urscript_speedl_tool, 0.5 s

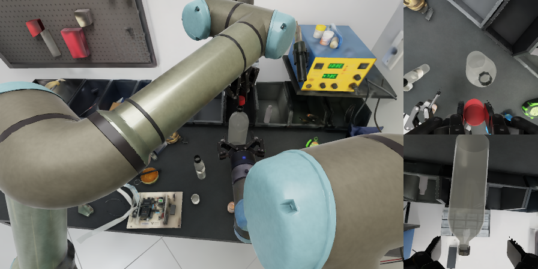R 94 557 451, 1 19 98, -100 6 0, 87. L 100 449 511, 10 98 -15, 85 0 53, 30. Camera 761, -5 77 63, 100 6 0

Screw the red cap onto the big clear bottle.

speedl(in_tool([0.018, -0.009, 0.030, 0.09, 0.06, 0.09]), a=5) # right
rq_move(0) # right
speedl(in_tool([0.007, 0.022, 0.026, 0.04, 0.21, 0.16]), a=5) # left
rq_move(255) # left
